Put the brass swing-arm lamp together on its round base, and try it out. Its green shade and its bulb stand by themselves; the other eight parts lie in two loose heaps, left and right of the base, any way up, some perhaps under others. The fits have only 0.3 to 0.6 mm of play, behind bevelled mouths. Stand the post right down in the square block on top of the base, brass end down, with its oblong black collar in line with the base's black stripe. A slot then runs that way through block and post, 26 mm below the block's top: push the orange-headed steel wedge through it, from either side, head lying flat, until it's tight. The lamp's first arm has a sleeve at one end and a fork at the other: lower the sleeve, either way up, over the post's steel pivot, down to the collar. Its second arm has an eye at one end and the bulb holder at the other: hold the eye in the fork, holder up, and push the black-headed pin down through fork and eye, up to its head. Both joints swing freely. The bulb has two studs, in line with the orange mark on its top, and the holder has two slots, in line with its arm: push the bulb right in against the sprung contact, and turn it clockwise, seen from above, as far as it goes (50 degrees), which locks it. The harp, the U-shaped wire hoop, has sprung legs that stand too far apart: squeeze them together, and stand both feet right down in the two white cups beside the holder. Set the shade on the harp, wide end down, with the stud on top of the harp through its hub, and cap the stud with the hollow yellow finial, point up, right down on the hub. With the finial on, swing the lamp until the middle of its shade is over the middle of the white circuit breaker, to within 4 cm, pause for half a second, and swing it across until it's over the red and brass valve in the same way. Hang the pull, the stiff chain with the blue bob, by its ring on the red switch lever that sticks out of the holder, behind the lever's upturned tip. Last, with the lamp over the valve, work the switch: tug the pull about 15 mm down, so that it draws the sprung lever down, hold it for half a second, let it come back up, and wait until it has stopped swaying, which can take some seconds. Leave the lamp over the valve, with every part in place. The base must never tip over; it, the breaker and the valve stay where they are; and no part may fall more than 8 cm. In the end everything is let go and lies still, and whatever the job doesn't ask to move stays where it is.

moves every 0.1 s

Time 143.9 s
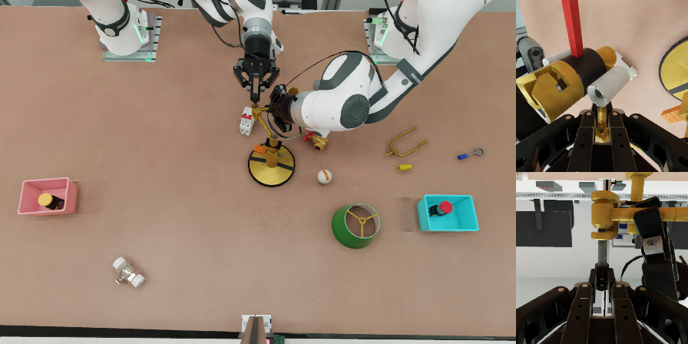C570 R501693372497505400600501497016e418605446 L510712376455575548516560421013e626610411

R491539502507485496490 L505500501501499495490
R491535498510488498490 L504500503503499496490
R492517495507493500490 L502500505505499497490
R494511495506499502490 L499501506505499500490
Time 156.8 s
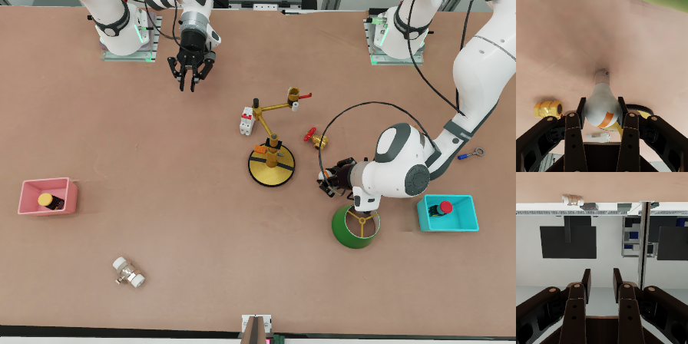C570 R450705388493512401600500493029e400591462 L554746333461587532437500422044e641628397

L499477502
L500472503
L501470504
L502475506
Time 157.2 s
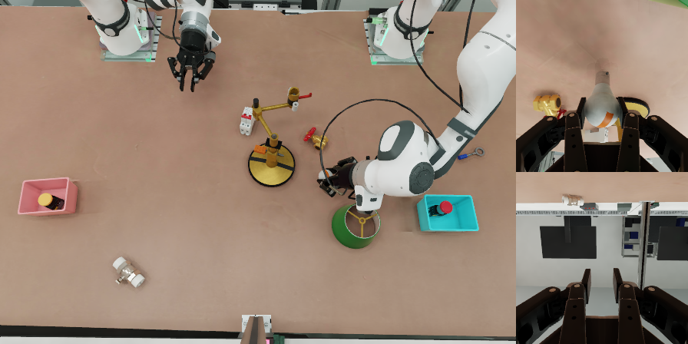C570 R450705388493512401600500493029e400591462 L553741332460586531437498423044e641627398

L502481507
L502487508
L501491509503500499490
L500492507503499500490
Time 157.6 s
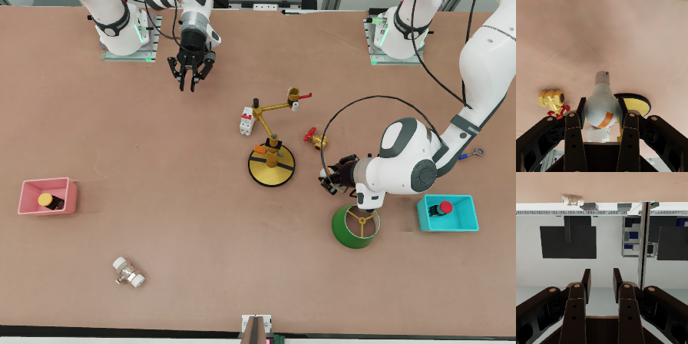C570 R450705388493512401600500493029e400591462 L554739333461587532436500423044e641625399

L499494505
L500496502
L500498501
hold
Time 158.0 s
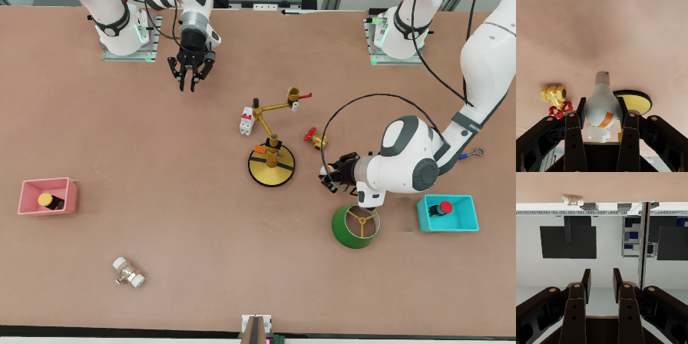C570 R450705388493512401600500493029e400591462 L554737334461586533437501423044e641624400

hold
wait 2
L497494503500498499490
L494487507499496499490
L490474516499491497490
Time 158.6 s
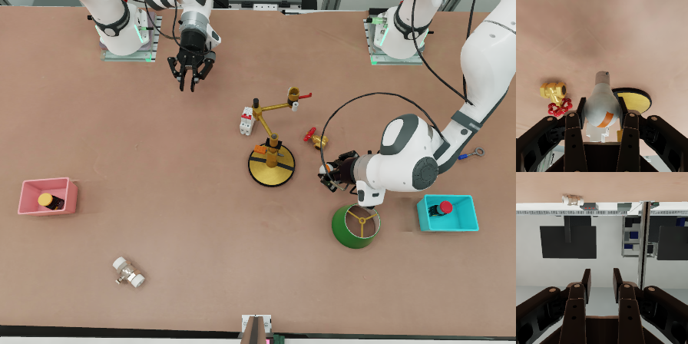C570 R450705388493512401600500493029e400591462 L552736336460586533439502421044e641622401

L487463522497487496490
L485447531496480494490
L485435539495475492490
L487427544495470491490
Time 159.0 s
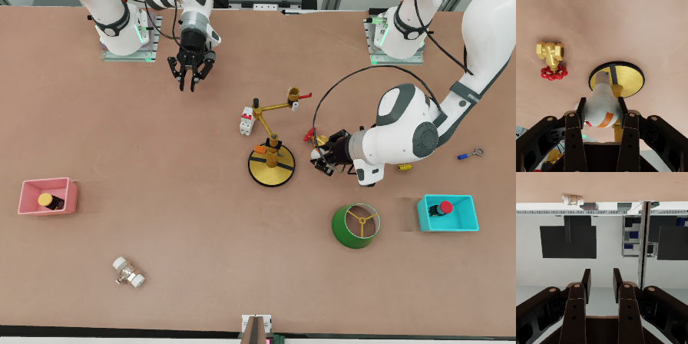C570 R450705388493512401600500493029e400591462 L544720344455586525456503410044e639609413

L490425545494468490490
L495430541494467491490
L497435536493467491490
L499441530493467492490
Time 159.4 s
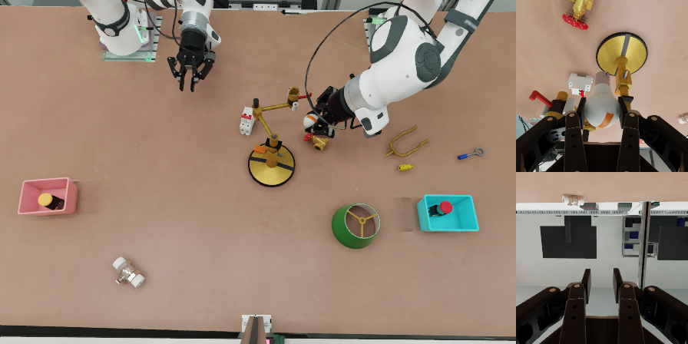C570 R450705388493512401600500493029e400591462 L537699358454588511488506401044e630592440

L498443526492467493490
L495441525492465495490
L491437527492463497490e456509623
L487437530492461500490e467519617
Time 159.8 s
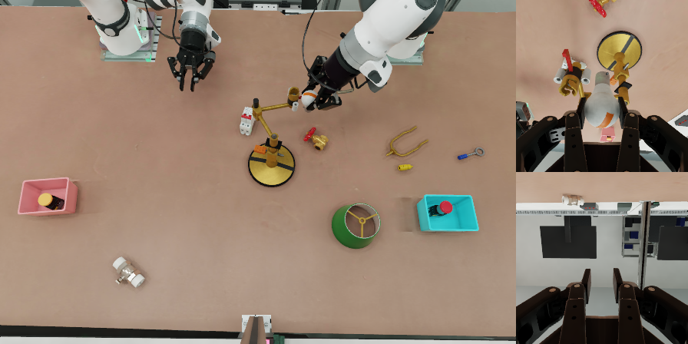C570 R450705388493512401600500493029e400591462 L534683368458590489530503405044e614590476

L483437532492460504490
L482453531492462507490
L483469528492465508490
L489489518493476507490
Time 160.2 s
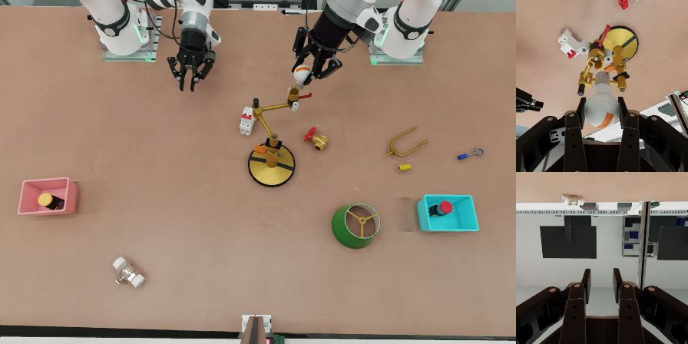C570 R450705388493512401600500493029e400591462 L529675377460587472560502420044e609596498

L493503510494486505490
L495508502495494503490
L493508498497498503490
L490503498498500503490
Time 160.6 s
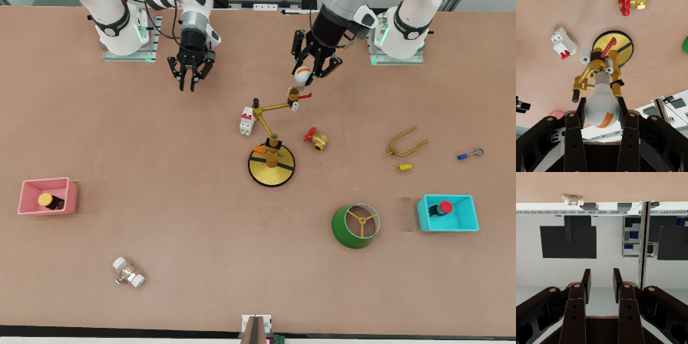C570 R450705388493512401600500493029e400591462 L531681379463586465569500427044e607600505

L487500498498502503490
L485495498499503503490
L484492498499503503490
L483489497499503503490
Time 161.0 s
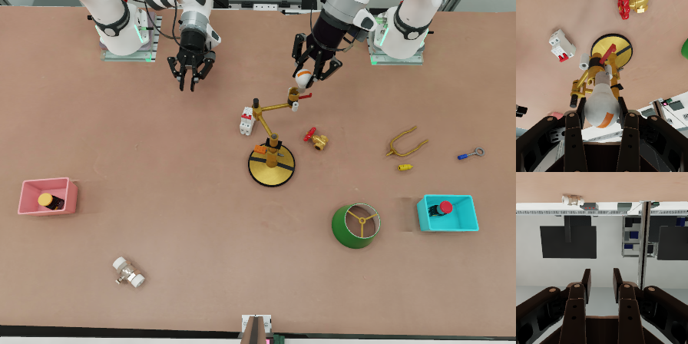C570 R450705388493512401600500493029e400591462 L532684379464586464569499428044e606600505

L483488497499503503490
L483487498499503503490
L483487498499504503490
L483488498499503503490
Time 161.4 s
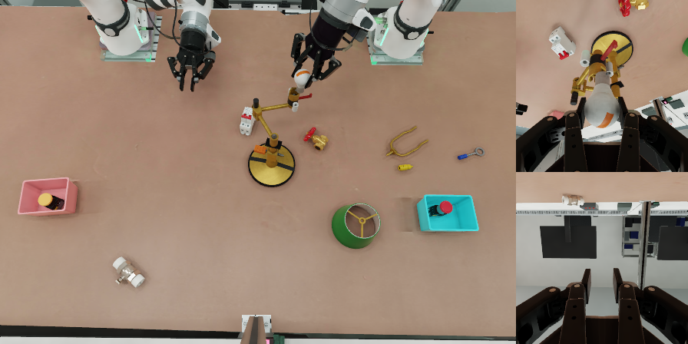C570 R450705388493512401600500493029e400591462 L530683378462585464569500428044e607600504

L487491499499503503490
L492495500
L497499501
L500500502
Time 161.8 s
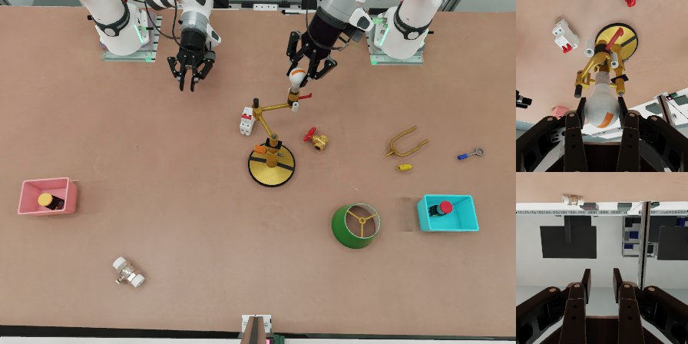C570 R450705388493512401600500493029e400591462 L527681378460584464568501426044e607598502

L501500502
L501499502
L502499502
L503499501
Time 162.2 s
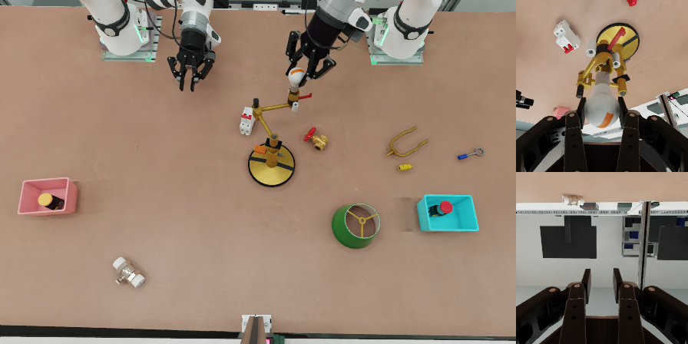C570 R450705388493512401600500493029e400591462 L526681378459584465567501426044e608598502

L504500500
L504500500
L504501500
L503501501
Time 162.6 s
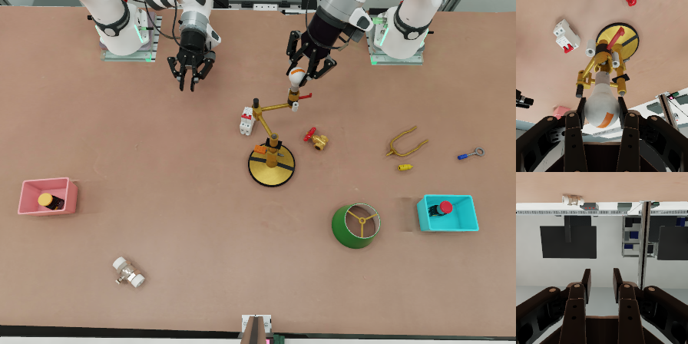C570 R450705388493512401600500493029e400591462 L527681378459584465567501426044e608598502

L502501501
hold
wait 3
L502502499
L503505499500501500490
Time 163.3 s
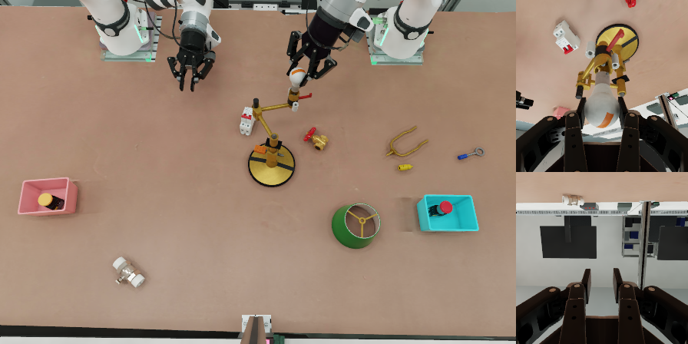C570 R450705388493512401600500493029e400591462 L527681378460584465567501426044e608598502

L502505499
L501504500
L499502500
L498501500
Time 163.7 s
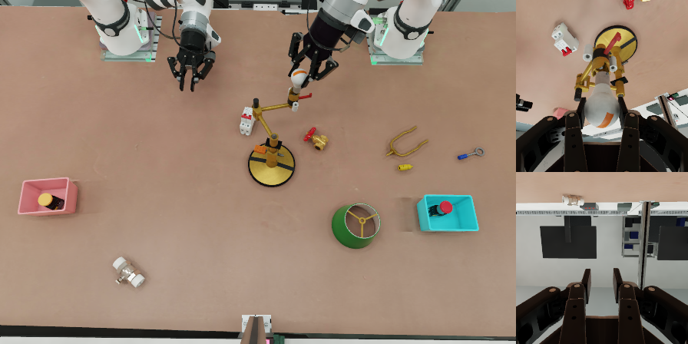C570 R450705388493512401600500493029e400591462 L528682378460584465567500425044e608598502

L498501500
L498501500
L498501500
hold
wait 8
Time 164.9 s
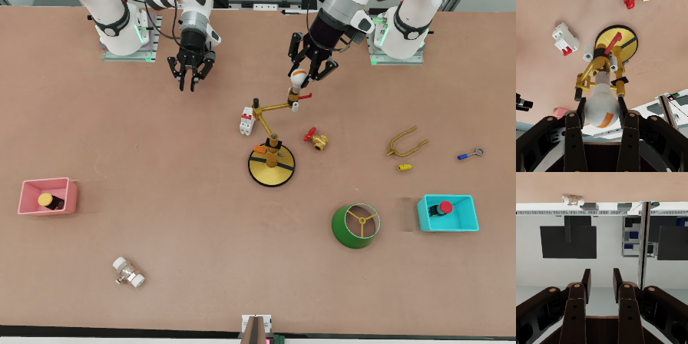C570 R450705388493512401600500493029e400591462 L528682378459584465566501425044e608598502

hold
hold
hold
hold
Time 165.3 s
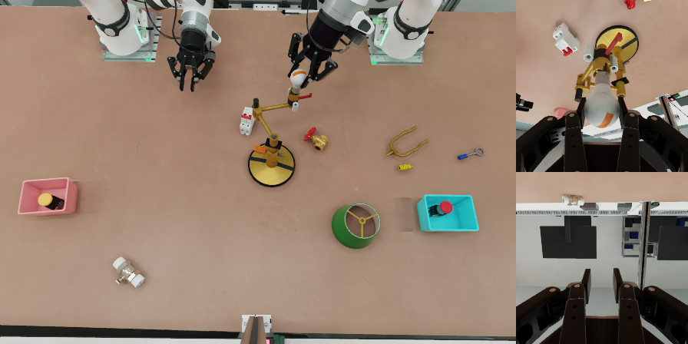C570 R450705388493512401600500493029e400591462 L528683378459584465566501425044e608598501

hold
L499501500
L499503500500501501490
L499505500
L499506500
L500508500
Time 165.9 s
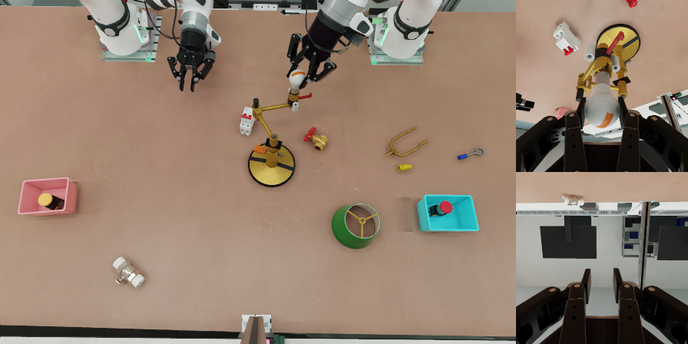C570 R450705388493512401600500493029e400591462 L527684378458584465566502425044e608597500

L501508499
L502510499
L503511499
L503512499501500499490
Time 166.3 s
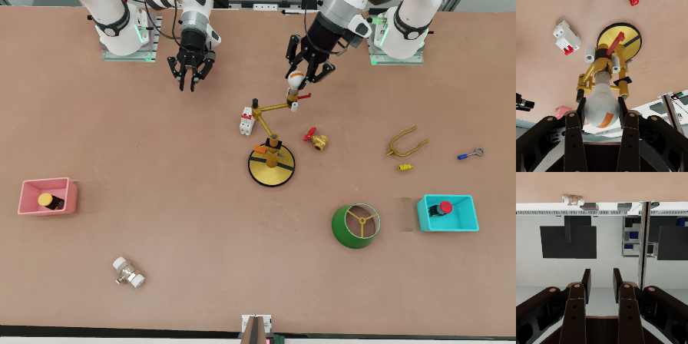C570 R450705388493512401600500493029e400591462 L526684378457583465565502424044e609596499

L504515500
L504516499
L504512497
L505511498
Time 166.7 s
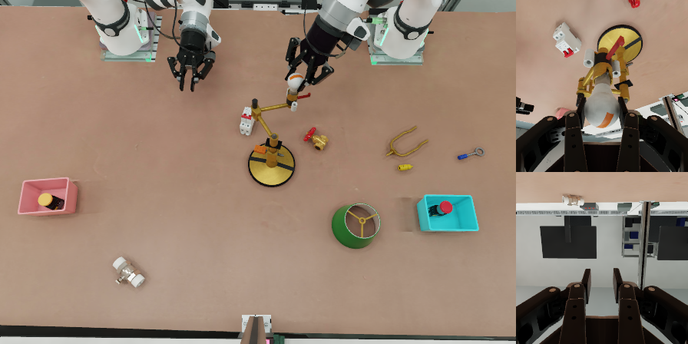C570 R450705388493512401600500493029e400591462 L526687378457584465565502424044e609596497

L506514501502499498490
L506515502502500498490
L507517504503500498490
L508520506503500498490
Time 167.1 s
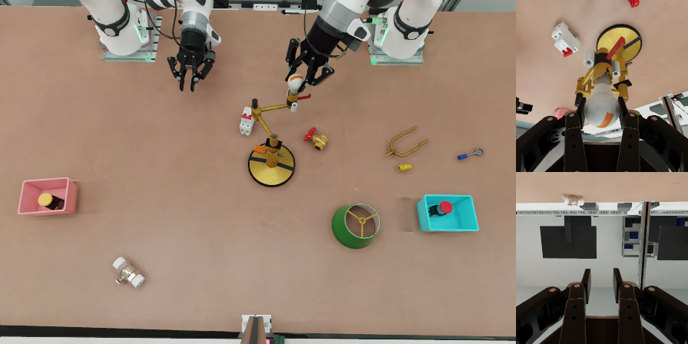C570 R450705388493512401600500493029e400591462 L526687378457583465566502425044e608596497

L508521507503500498490
L508521507503500497490
L507519507503501497490
L506517506504501497490
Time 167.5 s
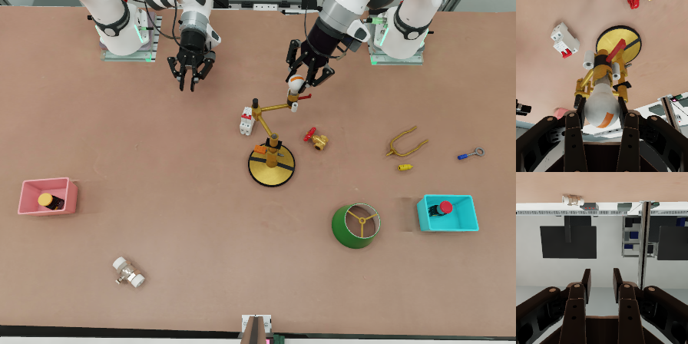C570 R450705388493512401600500493029e400591462 L527688378458583464566502425044e608596497

L507516506504501497490
L507516506504501497490
L506515506503501498490
L506512504502501498490
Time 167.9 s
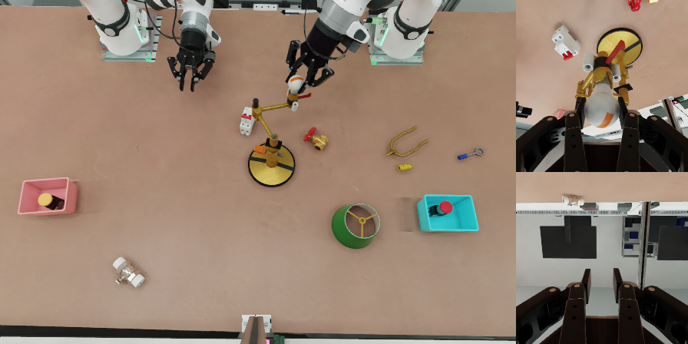C570 R450705388493512401600500493029e400591462 L527689378458584465566502425044e608596496

L506512504503500498490
L506512504503500498490
L506512504503500498490
L506513505503505498490
L505513507503510498490
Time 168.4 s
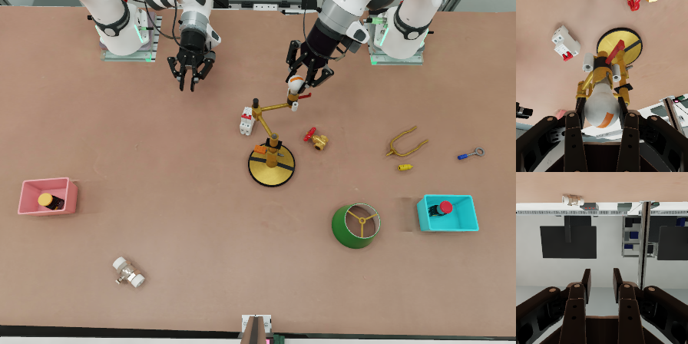C570 R450705388493512401600500493029e400591462 L527689378458584466564501423044e609595496

L505513507503519498490
L505513508504527499490
L504513510504534499490
L503513510504538500490
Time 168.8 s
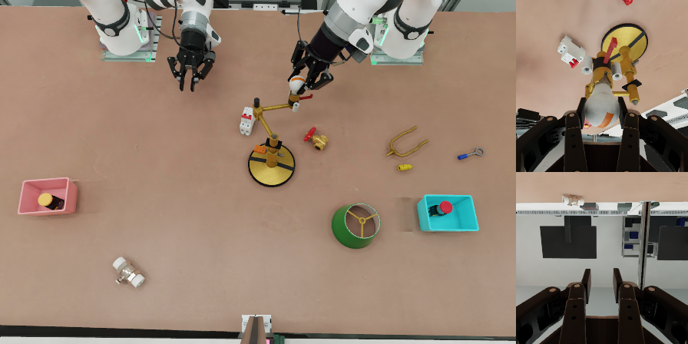C570 R450705388493512401600500493029e400591462 L527689378452584476542499409044e612592490

L502512510504539500490
L501511510504539499490
L501510509503535498490
L501509509502532497490
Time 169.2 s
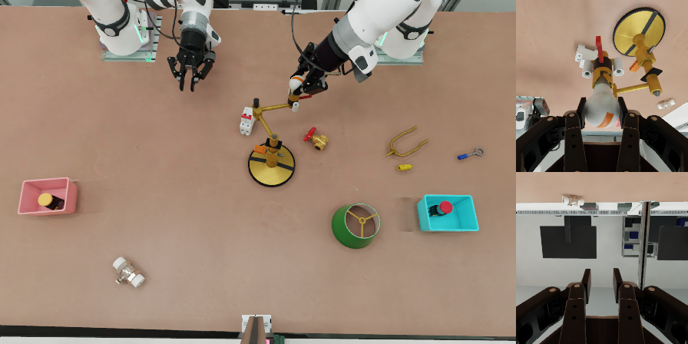C570 R450705388493512401600500493029e400591462 L527689379445584496506499400044e616589478

L502508507502526497490
L502507506502522497490
L503506504501517498490
L504506503501514498490
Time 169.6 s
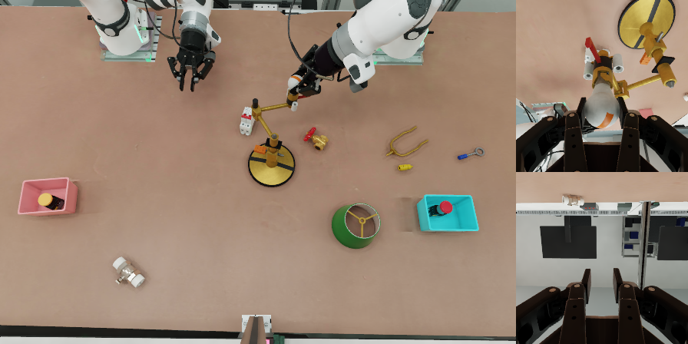C570 R450705388493512401600500493029e400591462 L526689380445583506487498401044e619588470

L505506504501511497490
L504506505501509497490
L503506507502507497490
L503506507502506497490
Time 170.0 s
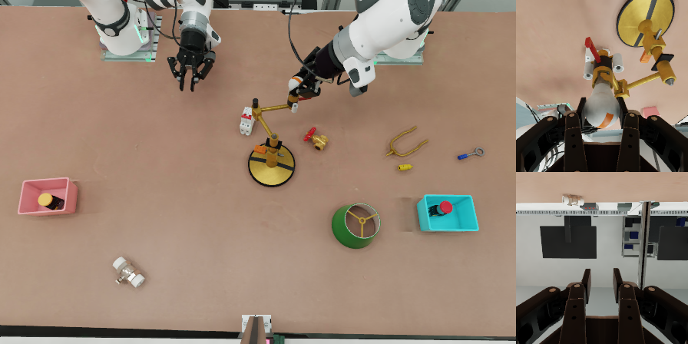C570 R450705388493512401600500493029e400591462 L526689379445583508482498402044e619587468

L503506508502506497490
L503506508502505497490
L503506508502505497490
L503506508502505496490
L503506508502505496490
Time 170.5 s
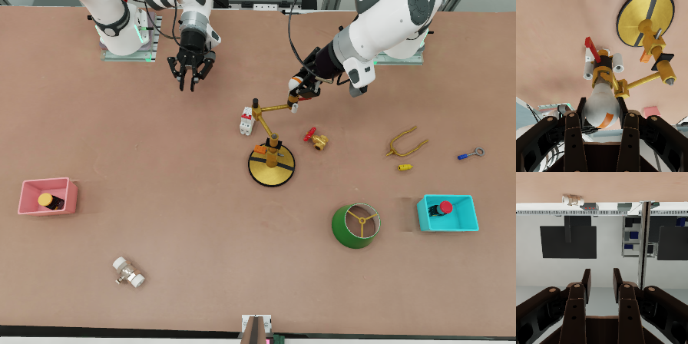C570 R450705388493512401600500493029e400591462 L526689379445583508482498402044e619587468

L503506508502505497490
L503506508502504497490
L503506508502504497490
L503506508502504497490
L502502504501502498490
L500499499500500500490
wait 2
L500499500500500500514
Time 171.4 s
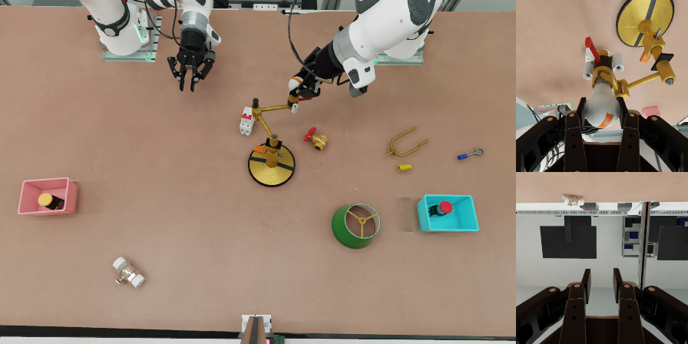C570 R450705388493512401600500493029e400591462 L526689379445583508481498402044e619587467

L500499500500500500511
L500499500500500500511
L500499500500500500506
L500497499
